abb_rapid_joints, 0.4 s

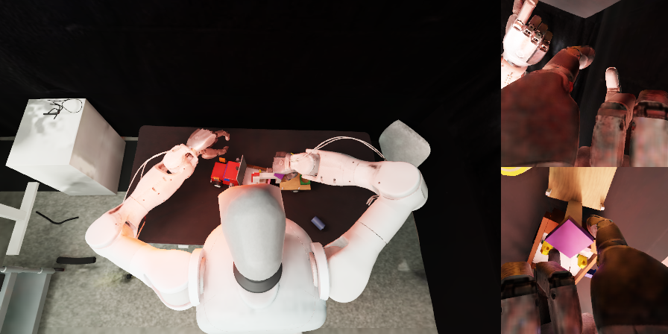R joints 121 -42 -50 107 -118 -4 6, 411 -130 145, 19 -12 -98, -57 -82 -1, 50, tips -59 -63 199, -56 -124 200, -28 -77 96, -8 -81 90, 9 -89 81. L joints 70 -62 15 101 -90 -8 5, 504 92 263, 22 -69 -69, 92 -8 38, 23, tips -51 77 194, -50 108 194, -29 79 95, -10 81 92, 9 88 82. Camera -14 21 1248, 38 -2 -92, -5 -100 0
T_ROB_R: MoveAbsJ [120.9,-41.9,-49.9,107.2,-118.2,-4.4,6.4], vmax, fine, tool0;
T_ROB_R: g_MoveTo 49.9;
T_ROB_R: Set_thumb [-58.7,-62.8,199.4];
T_ROB_R: Set_index [-55.7,-124.0,200.3];
T_ROB_R: Set_middle [-28.1,-76.7,96.4];
T_ROB_R: Set_ring [-7.9,-81.1,89.5];
T_ROB_R: Set_little [9.4,-88.5,80.7];
T_ROB_L: MoveAbsJ [69.9,-61.6,15.4,101.0,-90.4,-8.1,4.5], vmax, fine, tool0;
T_ROB_L: g_MoveTo 22.8;
T_ROB_L: Set_thumb [-50.8,77.2,193.8];
T_ROB_L: Set_index [-49.8,108.1,193.9];
T_ROB_L: Set_middle [-28.7,78.6,95.2];
T_ROB_L: Set_ring [-9.7,80.9,91.7];
T_ROB_L: Set_little [8.6,87.6,81.7];

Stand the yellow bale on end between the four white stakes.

T_ROB_R: MoveAbsJ [124.3,-43.5,-49.4,109.9,-116.9,-2.2,7.9], vmax, fine, tool0;
T_ROB_R: g_MoveTo 52.0;
T_ROB_R: Set_thumb [-58.4,-63.5,199.3];
T_ROB_R: Set_index [-55.4,-123.4,200.3];
T_ROB_L: g_MoveTo 25.4;
T_ROB_L: Set_thumb [-50.4,77.9,193.5];
T_ROB_L: Set_index [-49.5,107.3,193.6];
